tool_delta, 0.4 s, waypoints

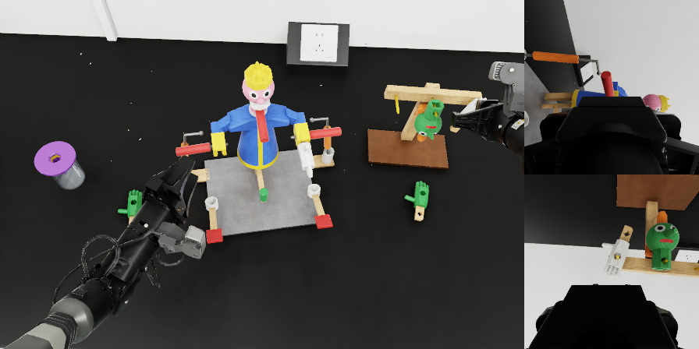R 389 591 459, 16 60 78, -99 10 12, 31. L -115 645 363, 46 -1 89, 1 -100 -2, 49. Camera 824, 1 87 49, 100 -1 0

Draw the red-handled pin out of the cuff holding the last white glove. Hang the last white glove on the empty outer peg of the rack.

R475494487514473462499 L380506540487477507502
